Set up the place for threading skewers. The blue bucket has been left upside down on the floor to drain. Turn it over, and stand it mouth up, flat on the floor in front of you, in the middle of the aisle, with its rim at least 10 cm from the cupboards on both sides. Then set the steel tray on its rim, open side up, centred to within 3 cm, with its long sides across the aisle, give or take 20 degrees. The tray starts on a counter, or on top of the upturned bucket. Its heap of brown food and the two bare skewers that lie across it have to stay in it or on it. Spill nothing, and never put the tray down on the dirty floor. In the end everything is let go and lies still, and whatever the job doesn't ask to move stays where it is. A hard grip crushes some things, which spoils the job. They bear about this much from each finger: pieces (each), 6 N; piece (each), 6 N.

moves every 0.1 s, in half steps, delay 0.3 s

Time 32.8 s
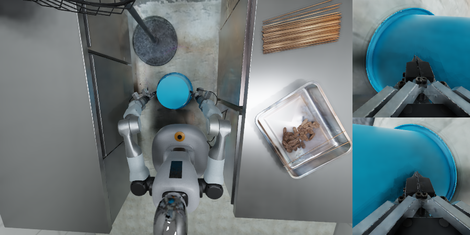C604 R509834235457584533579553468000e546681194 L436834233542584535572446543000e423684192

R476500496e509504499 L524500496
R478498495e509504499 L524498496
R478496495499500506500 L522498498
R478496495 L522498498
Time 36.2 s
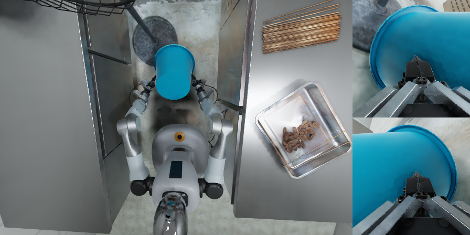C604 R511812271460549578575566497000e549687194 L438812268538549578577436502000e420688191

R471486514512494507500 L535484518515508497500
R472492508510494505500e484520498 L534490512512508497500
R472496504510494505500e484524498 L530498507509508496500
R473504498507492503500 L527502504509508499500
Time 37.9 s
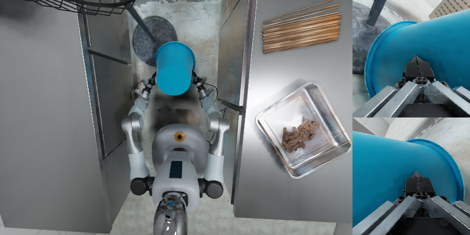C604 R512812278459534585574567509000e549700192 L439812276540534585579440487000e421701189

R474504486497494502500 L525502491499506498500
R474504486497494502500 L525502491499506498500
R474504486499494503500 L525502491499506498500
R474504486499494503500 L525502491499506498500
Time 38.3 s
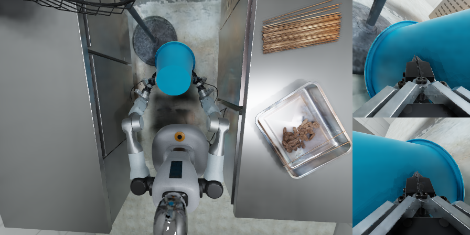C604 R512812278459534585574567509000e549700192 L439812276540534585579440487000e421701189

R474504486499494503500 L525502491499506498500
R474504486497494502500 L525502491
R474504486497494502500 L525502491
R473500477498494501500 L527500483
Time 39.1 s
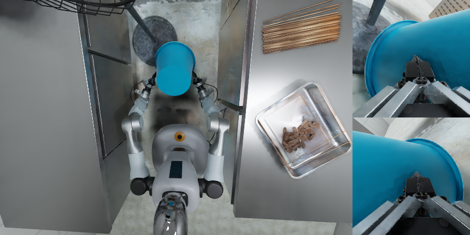C604 R512812277459534585574566509000e549698192 L439812274540534585579440486000e421699189

R467494423477490501500 L531494430473504491500
R467496416471490500500e474428507 L530498421466504491500
R467498412468490499500e470426505 L531498418464504492500
R469502411466490498500 L532502417464502492500
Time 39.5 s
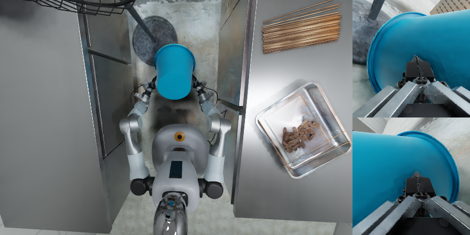C604 R513810267459541582576565505000e548691193 L439811264540541582578438493000e421692190

R466504410467490500500 L533504419463502491500
R465506413468488499500 L535506421463502491500
R464508414468488499500 L534506423463500491500
R463510417468488502500e501462494 L534510423464502492500
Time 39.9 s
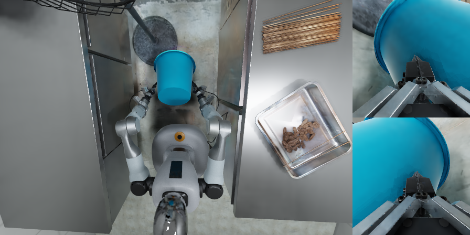C604 R513811252460559570578562492000e545677194 L440812249540559570575435511000e422679191

R463512417468488502500e511468495 L533512426464504492500
R463502450482492505500 L532502458481504493500
R464504454483492506500 L533504462484504494500
R465512442473492506500 L534514445472506494500e498486497
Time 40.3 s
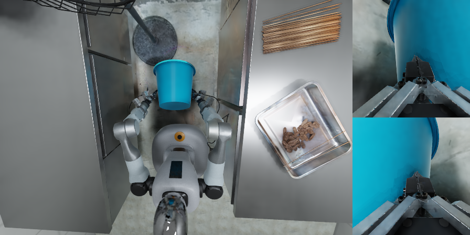C604 R513816236461576552581555480000e544669193 L440816233540576552573440532000e424671191

R467506452480492506500 L535508458480506494500e493488497
R469508456482490505500e507498500 L530508466483504492500
R473520444474488505500e507504500 L532518451474506493500
R471512459483492506500 L528514463480506494500
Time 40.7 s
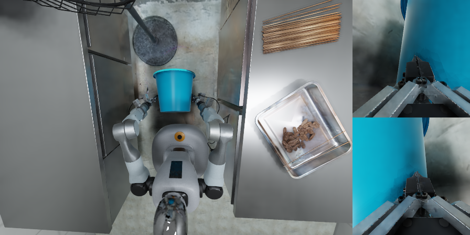C604 R512820227460583539581552474000e545667193 L440820224540583540574446540000e424669191

R473518462482492505500 L527518464482506495500
R475530447474490505500 L525530453475508495500
R476518463484492505500 L525520465482508495500
R475516473492496505500 L524518478492504495500e490516499
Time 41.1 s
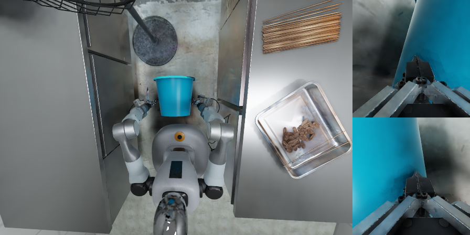C604 R513825217459588523583546469000e545669193 L440825215541588525574452548000e424670191

R477524465493498504500e511526502 L524524470494502494500e486524500
R478526462493500504500e514528503 L524526468496500493500
R475516473497502507500 L525518479
R490506492502500506500 L511506498501498494500
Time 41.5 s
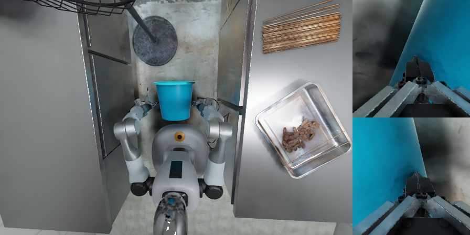C604 R513830210459590514584543467000e545672193 L440830208541590515575457550000e423673191

R504500502 L497500507
R503508519500500504500 L496508524
R503522534498502501500 L497520535
R485516524 L517514527
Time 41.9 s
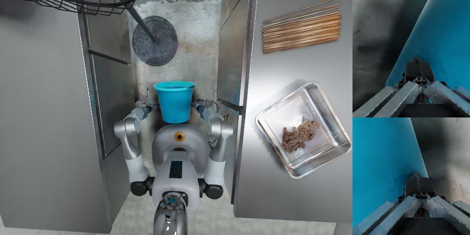C604 R513834205457590513583544466000e547677194 L440834204543589513574457552000e421678191

R465504513 L538504514
R463486505 L540486507
R459470507503498505500 L544470510504504495500
R457450523512498507500 L542452525510502494500
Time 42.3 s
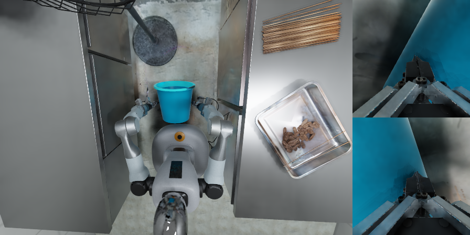C604 R513838209459590512583542464000e547678194 L439838208541590514574458552000e421680191

R455440534515498509500 L541442538516502492500
R455442548520502513500 L539446556523500492500
R454450558525504513500 L539452565527498490500
R456464538516502511500 L541464545520500490500
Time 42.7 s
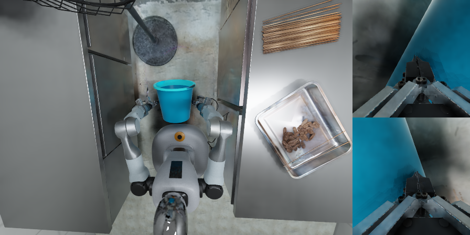C604 R513832214462591518584542467000e546675194 L440832212540590519575456550000e423676191

R456464538519500511500 L540466548522500490500
R458460556528502513500 L541462564530500490500
R457466540519500511500 L543468548521502489500
R457472540519498511500 L542470547522504490500
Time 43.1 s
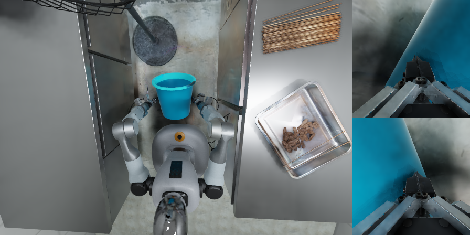C604 R513826225461586534582549471000e547671193 L439826222539586534574449544000e422672191

R456468557528500513500 L539468565532504491500
R457468566532500513500 L542468573537506491500
R455470563531498511500e491530504 L543472570536508493500
R457474559529498512500e488536503 L541476567536508496500e515536505
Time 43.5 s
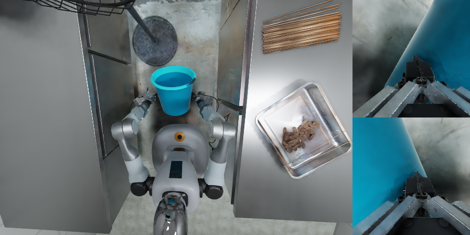C604 R513822236461578549580555477000e548673193 L439822234539578550574441534000e420674191

R459478558529496512500 L539476565536510496500e518542505
R464488554528496510500 L541484559535514499500
R464490554529496512500 L536488560535514499500
R469500551526496512500 L534500557532512498500
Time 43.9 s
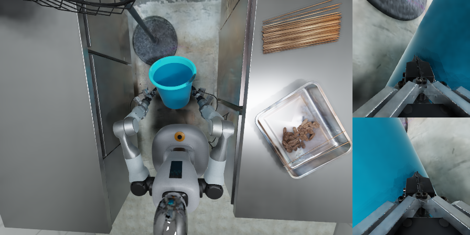C604 R513819250461564566578561488000e549681194 L439819247538564567575437517000e420682191

R473510546524498511500e487574494 L532508553532510498500
R472518535521498510500e480572491 L530516540525508498500
R471524521516494506500 L527520528521508499500e517566489
R473520496508494505500 L528514503513508499500e517542494
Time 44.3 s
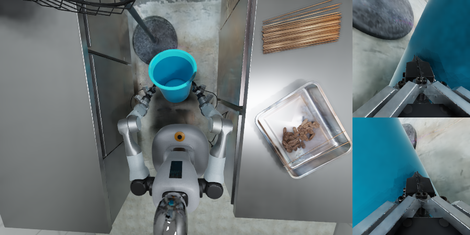C604 R513821260460550577575566497000e550693193 L439821258540549577578438500000e420694190

R473512477502494503500 L526512478504508500500
R474514448492494503500 L527516449489506498500
R474516426482494502500 L527518431478504495500
R475516416477492501500 L527516423475504495500
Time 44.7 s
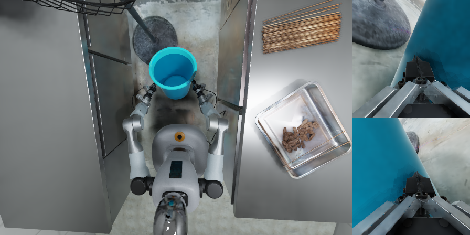C604 R512825262459544580575566503000e549702192 L439825260540543581579439493000e421703188

R475512421477492501500e479464509 L526512426475504495500
R475502447484494501500e483474506 L525504450482504495500
R478502455487494501500 L526500459487504494500
R479502456487492501500 L524502460487504494500
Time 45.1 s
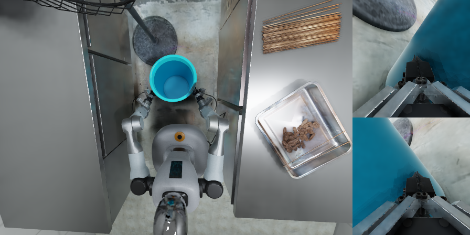C604 R512830249459554573576565494000e548699192 L439830247540554574578438503000e421701189

R478500462489492502500 L523502466489506498500
R477500472497494502500 L523502476496506498500
R478502476 L524502482
R479504478499496506500 L522502483
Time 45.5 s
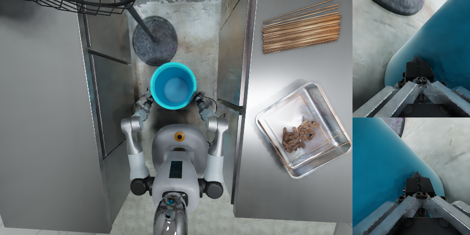C604 R513832240459562566577563488000e547696193 L439832238541562567577438511000e421697190

R486500485500496504500 L517498489501504497500
R492494495501494502500 L511492498502506499500
R496492498503494501500 L507490503503508498500
R501492502504494500500 L500490504504506500500
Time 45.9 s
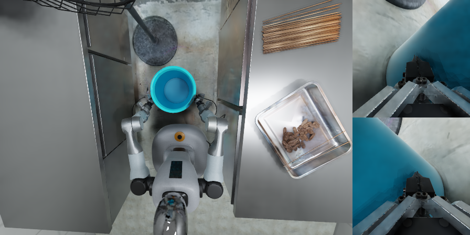C604 R513834236458563565577563488000e547696193 L439835234541563566578438511000e421698190

R506492501 L494492506504504502500
R510496501 L492496503
R506496501 L494496502
L499496503
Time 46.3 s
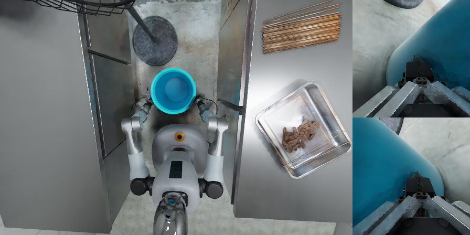C604 R513834235457563565577563491000e547696193 L439834234543563565578438508000e421698190

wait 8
R511488491494500494500 L489490490494498502500
R521476481489500490500 L478480484488496503500
R534450471483500485500 L461460473480490506500
R545434459478502481500 L451446460474486507500
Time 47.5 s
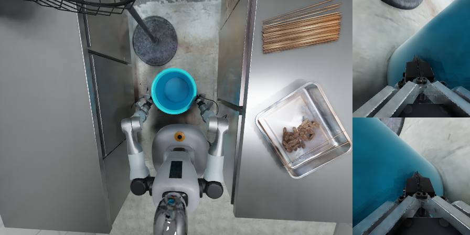C604 R515832235457564564578562491000e547692193 L437832234542563565579439508000e421694190

R539408468486504483500 L453424464478486507500
R531398471493504485500 L459412467483488506500
R524392478498504489500e503380475 L473400472492490505500
R521388484502504492500e510382467 L480394480499492506500
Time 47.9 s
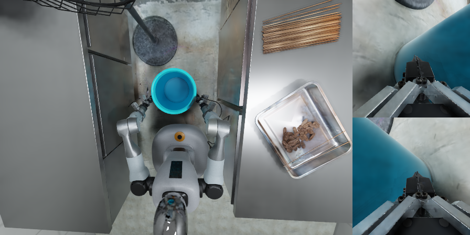C604 R523819230466575556585551483000e544673193 L428821229534574558580445523000e422678191

R513386491506502494500 L485394484500492504500
R510386494507502493500 L485392488502492503500
R508386497510502494500 L490390492507492503500
R503384501511502495500e509398437 L495390496508492502500
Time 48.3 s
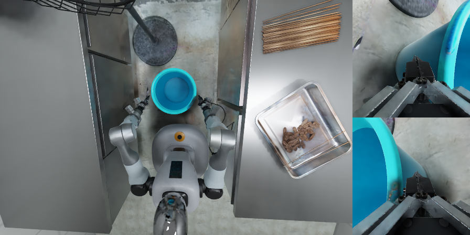C604 R527796227472576558587546482000e543649187 L423799226528576558580448529000e425655187

R504386500509506499514e522398427 L499390498506492498514e495398437
R500384496508510505506 L500390500505492497506e488398427
R504386483503518508506 L499388498503490493507
R506386477498524508500 L498390494497488492500
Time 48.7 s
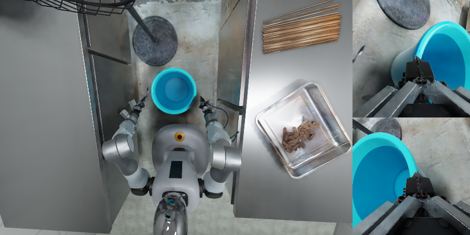C604 R528772228476573564588544483001e543627173 L422776226525573563580447530001e428634176

R506386472496528512508e556408362 L497390492493484493511
R504386469495530515508e575422347 L498388489491482489510e494406368
R501384468495532518512 L498388489490482488516e478416355
R501384468495530515508 L503384493491482487512
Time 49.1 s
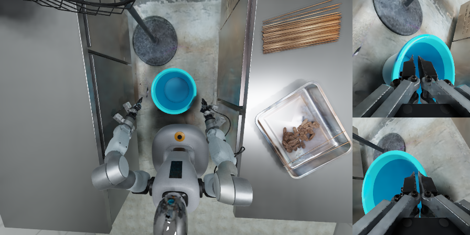C604 R531750224483572567582548468007e548608150 L422753225523573564573444538009e429614157

R504384469497530514511e552476333 L503384493491484489517
R505384471497530514508e562496341 L498386494491484489512e498464371
R499384472496530517511 L489384498492484491520e478476376
R501382476495530515508 L493382500494486490515
